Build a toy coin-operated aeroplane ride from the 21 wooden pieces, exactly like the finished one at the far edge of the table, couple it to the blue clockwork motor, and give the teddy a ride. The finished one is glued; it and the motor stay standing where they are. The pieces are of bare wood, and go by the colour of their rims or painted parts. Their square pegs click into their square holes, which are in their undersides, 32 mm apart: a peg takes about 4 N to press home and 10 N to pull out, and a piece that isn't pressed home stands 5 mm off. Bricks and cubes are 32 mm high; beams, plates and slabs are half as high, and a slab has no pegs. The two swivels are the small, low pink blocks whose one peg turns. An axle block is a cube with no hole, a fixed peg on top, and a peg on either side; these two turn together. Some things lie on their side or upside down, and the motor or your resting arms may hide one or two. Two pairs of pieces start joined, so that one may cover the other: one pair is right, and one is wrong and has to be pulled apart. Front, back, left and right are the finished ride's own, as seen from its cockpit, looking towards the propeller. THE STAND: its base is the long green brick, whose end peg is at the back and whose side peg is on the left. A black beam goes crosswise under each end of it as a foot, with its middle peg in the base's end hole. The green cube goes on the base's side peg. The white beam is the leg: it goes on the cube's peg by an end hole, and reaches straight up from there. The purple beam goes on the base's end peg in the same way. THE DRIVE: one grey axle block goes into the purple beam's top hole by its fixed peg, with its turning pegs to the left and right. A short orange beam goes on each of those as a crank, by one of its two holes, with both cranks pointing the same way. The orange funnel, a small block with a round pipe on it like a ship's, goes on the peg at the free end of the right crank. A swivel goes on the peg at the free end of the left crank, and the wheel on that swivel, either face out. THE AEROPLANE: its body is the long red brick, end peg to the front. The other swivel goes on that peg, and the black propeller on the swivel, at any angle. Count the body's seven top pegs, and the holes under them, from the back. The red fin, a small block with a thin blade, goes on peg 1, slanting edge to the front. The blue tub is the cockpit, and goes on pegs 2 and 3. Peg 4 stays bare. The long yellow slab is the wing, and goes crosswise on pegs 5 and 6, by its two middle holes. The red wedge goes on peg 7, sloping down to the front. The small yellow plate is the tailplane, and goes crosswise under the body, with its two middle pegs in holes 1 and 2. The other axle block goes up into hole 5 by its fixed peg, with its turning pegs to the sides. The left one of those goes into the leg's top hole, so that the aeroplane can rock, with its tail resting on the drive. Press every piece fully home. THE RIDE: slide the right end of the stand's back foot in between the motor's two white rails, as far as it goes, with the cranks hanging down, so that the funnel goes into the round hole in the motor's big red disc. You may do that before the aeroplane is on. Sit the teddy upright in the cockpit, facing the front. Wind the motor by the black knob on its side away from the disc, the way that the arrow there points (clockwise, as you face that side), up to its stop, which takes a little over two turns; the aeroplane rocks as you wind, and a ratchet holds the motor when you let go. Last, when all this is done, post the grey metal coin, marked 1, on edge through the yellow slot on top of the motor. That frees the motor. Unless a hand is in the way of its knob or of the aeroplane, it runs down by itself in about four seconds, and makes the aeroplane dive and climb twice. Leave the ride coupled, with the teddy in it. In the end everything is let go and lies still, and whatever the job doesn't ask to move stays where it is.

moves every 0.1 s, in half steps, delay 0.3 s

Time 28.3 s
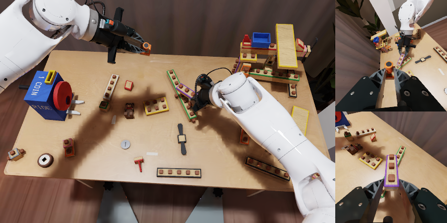C562 R522682365462581545568492573030e584621267 L483625373574565519484544412014e397590292

R441516465491464489490e475470540
R443516467493464489490
R443522465493466489490
R445524464493468491490
R462514479496478494490
